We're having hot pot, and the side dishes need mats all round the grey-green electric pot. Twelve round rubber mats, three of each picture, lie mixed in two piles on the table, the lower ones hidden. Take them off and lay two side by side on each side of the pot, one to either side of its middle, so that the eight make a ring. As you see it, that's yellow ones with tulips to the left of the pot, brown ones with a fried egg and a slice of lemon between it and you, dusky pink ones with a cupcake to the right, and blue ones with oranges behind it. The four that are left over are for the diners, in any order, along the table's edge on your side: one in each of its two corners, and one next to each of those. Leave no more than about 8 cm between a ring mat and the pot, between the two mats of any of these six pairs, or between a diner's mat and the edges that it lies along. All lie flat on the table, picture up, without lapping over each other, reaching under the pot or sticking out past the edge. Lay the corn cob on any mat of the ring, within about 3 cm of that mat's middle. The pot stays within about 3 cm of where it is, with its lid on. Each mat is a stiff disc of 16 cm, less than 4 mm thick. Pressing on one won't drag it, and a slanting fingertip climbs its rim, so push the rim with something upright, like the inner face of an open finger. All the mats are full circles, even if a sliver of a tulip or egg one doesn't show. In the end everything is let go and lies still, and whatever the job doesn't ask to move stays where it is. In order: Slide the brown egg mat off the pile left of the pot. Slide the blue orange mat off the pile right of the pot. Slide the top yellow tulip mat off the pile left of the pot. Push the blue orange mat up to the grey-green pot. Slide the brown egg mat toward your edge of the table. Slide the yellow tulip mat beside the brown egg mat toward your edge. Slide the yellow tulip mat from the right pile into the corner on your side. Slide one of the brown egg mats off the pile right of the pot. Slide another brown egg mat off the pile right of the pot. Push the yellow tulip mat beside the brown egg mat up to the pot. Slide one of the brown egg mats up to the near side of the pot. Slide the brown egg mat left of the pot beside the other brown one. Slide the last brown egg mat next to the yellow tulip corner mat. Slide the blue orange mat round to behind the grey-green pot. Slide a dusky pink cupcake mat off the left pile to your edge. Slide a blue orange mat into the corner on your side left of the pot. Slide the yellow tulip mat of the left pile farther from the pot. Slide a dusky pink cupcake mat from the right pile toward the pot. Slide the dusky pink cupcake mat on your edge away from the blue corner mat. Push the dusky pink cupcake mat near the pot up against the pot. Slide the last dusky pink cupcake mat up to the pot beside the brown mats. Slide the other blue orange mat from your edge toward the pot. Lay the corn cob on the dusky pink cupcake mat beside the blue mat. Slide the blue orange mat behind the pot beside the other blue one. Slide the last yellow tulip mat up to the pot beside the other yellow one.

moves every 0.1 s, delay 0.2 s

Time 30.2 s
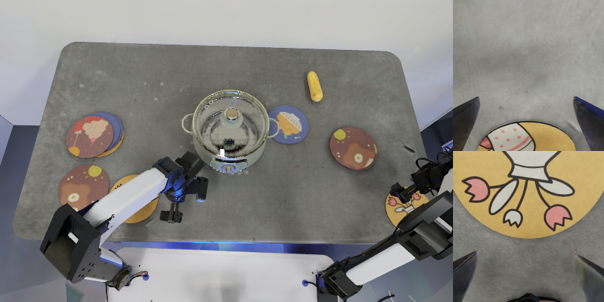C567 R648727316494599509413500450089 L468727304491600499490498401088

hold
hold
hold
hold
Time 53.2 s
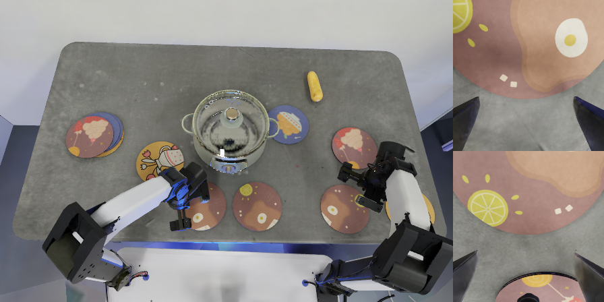C567 R612726318508598516410500544089 L469732298491600497518499402088

L500490501
L499490501
L499490501
L500492501
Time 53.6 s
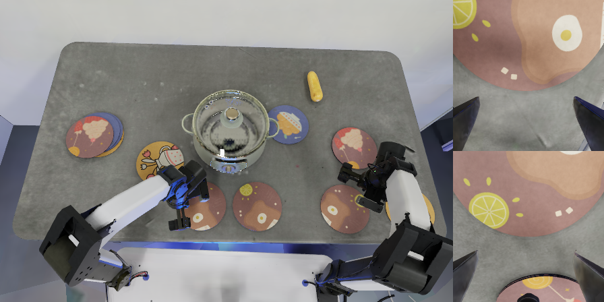C567 R612726317507599515410500544089 L469729298490600497518499402088

L500495501
L500497501
L501498501
L501498501
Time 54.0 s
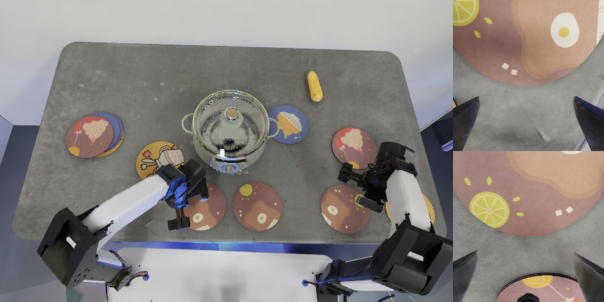C567 R612726318508599515410500544089 L468728298490599497519499402088

L501498501
L500498501
hold
hold
hold
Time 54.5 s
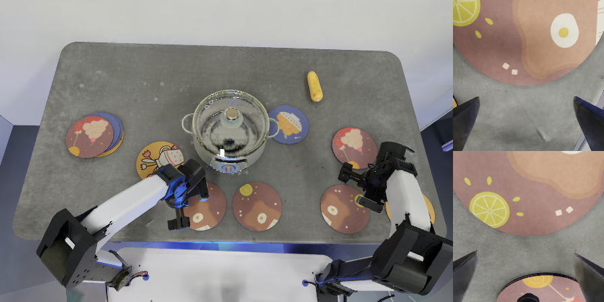C567 R612726318508599515410500544089 L468727298491600497519499402088

hold
R500500500501511501500 L500500500501490500500
R500500500501521503500 L500500500502480501500
R500501500503536506500 L500500500503464501500
R500501499503546508500 L500500501504454501500
R500501500504553509500 L500501500505447501500
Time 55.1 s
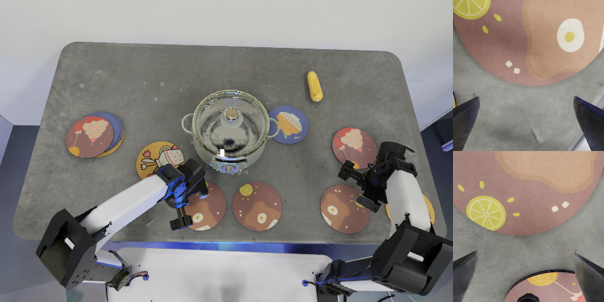C567 R612726318508598516419497558089 L469727298491600498535501406088

R499501499504556509500 L500501500505444501500
R499501500504557510500 L500501500505442501500
R499501500504557510500 L499501500505442502500
R499501500504551509500 L498501501505442502500
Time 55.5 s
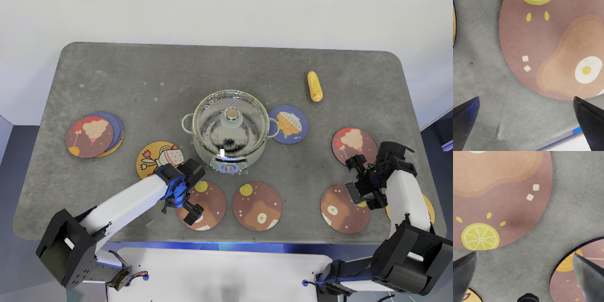C567 R612726317508598515470488595089 L469727299491600498584506446088

R499500501504546508500 L498501501505442502500
R492501508503531510500 L498501501505442502500
R485503514503518513500 L498501501505442502500
R477504520504511517500 L498501501505442503500
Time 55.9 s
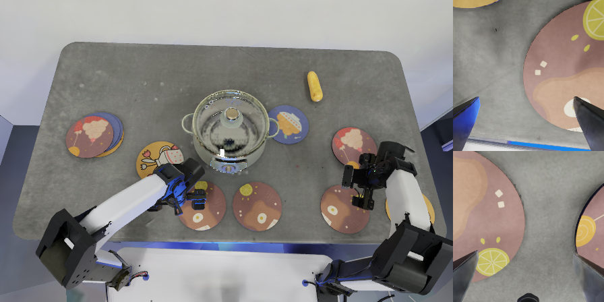C567 R612726317508599515530483594089 L469727299492600497599508515088

R474504522505510519500 L497501501506442503500
R473503524507510519500 L497501501505448503500
R473503525508510519500 L497501501505454503500
R475502524508510517500 L485500510503467501500
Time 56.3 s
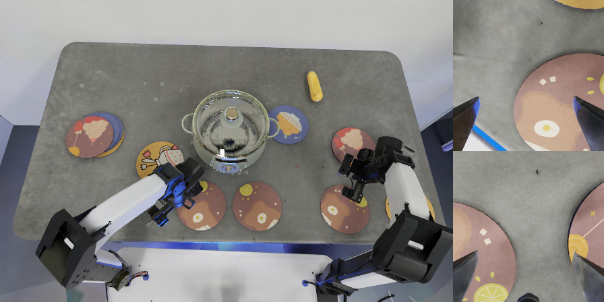C567 R605728324492598519547487587089 L469727299492600497565507576088

R477502522508509516500 L474500520501478500500
R482502517506507513500 L475500519501487500500
R483502516506507512500 L476500518500490500500
R482502516506507511500 L472500521500489499500
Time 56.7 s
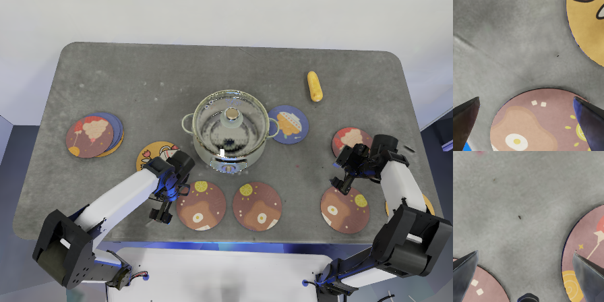C567 R598729331477593530559489580089 L464726304495600496529505595088

R481502517507507512500 L468500524500488499500
R488501512505504509500 L480501515500493500500
R488501512505505508500 L480501515500493500500
R485501514506506509500 L475500519500490499500
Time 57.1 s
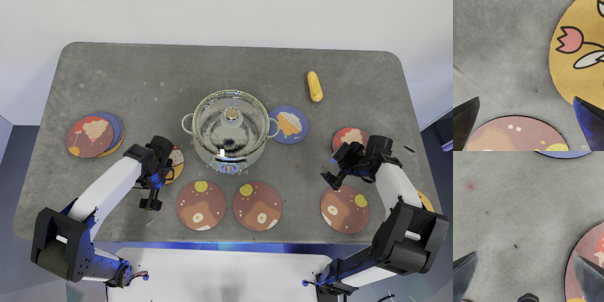C567 R592730336470587538566491574089 L455726312499600496514504599088

R482501517507507511500 L468500523500488500500
R487499513506504509500 L480501514499493500500
R488500512506504508500 L480502513499493500500
R486501514507506509500 L475501517499490499500
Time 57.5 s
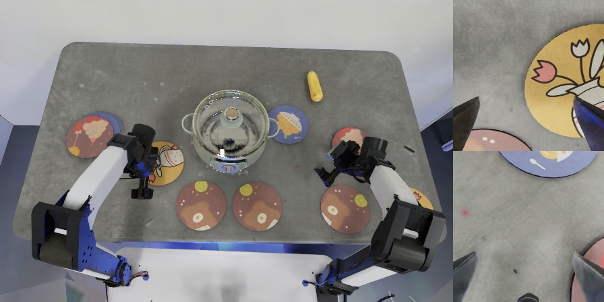C567 R588731340465582545572493569089 L447725320502600497501503600088

R484501517508507511500 L468501522500488499500
R488498513506504508500 L479501513499493500500
R489498513507504507500 L480502513499493500500
R485500514508506508500 L475501517499490499500
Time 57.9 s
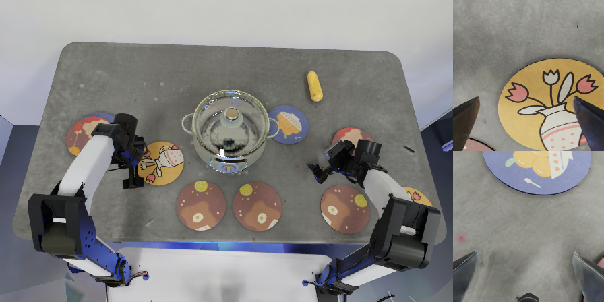C567 R584732344462575554577495563089 L438724328506600499488502599088

R483500516509507510500 L468502522499487499500
R489497513507504507500 L480502512499492500500
R490497513508505507500 L481503511499492500500
R486499514509506508500 L476502517499489499500
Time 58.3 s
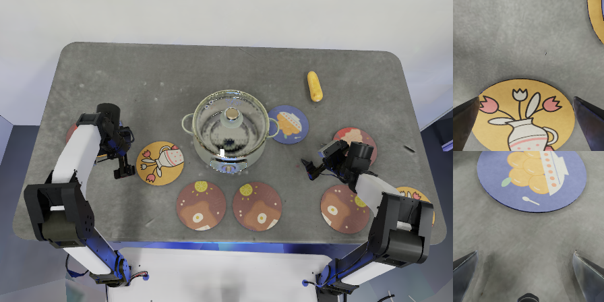C567 R580733348460568562582496557089 L429724336509600501475501597088

R483499516510507509500 L468502522499486499500
R491496513507505506500 L480503512498491500500
R494496512507505505500 L481503511499491500500
R492499512507505505500 L476503516499489499500
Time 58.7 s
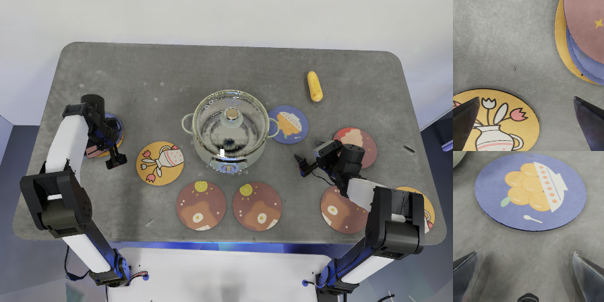C567 R575733352459558570586498552089 L421723344511599504463501593088

R489500513508506506500 L468503521500486499500
R493497510506504504500 L480505511498491499500
R495496508506504503500 L482504511498491499500
R494498508506504503500 L477503516499489499500
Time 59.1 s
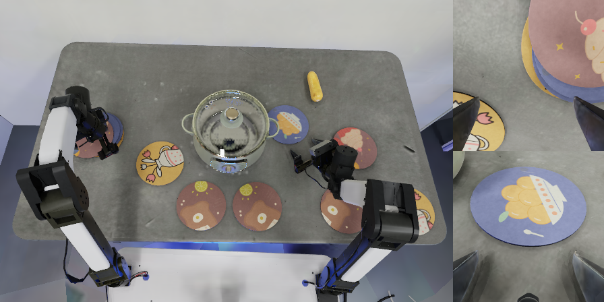C567 R572734356460551576588499547089 L412722351512599508451500587088

R493499508506504504500 L471504519499487499500
R496498506504503503500 L481505510498491500500
R499500503503502502500 L487506507498493500500
R500503501 L487505508498493499500
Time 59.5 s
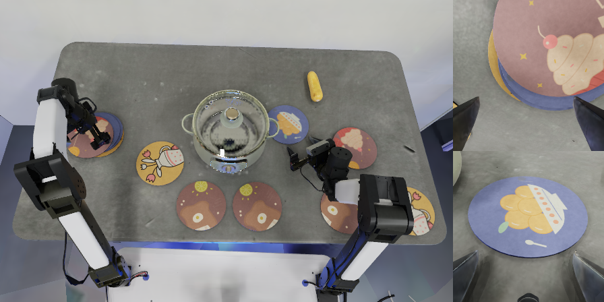C567 R570734359462546580590500543089 L404722359513598511440499580088

R499504501 L484506508499493500500
R499503501 L487507505498494500500
R499502501 L491506504498496500500
R500502501 L492507503497496500500
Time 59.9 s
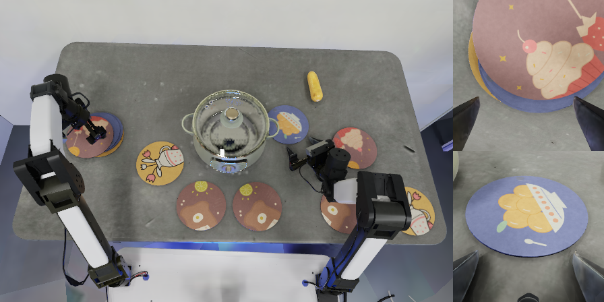C567 R570736359462545581591500542089 L399721363514598514434499575088

R500503500 L492507502497496500500
R500504500 L492507501498496500500
R500506499 L493507501498497500500
R500507499 L492507502498497500500
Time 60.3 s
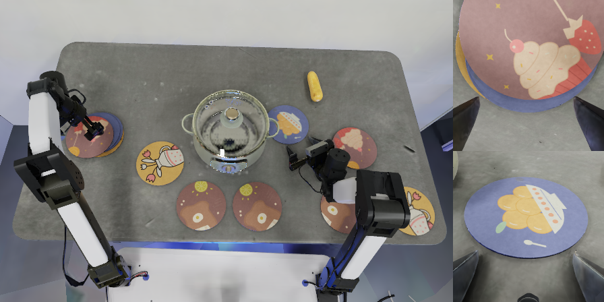C567 R570736359462543582591500542089 L397721366514598515431499572088

R500507499 L494507501497497500500
R500507498 L497507499497498500500
R500507497 L499507497497499501500
R500507497 L498508497
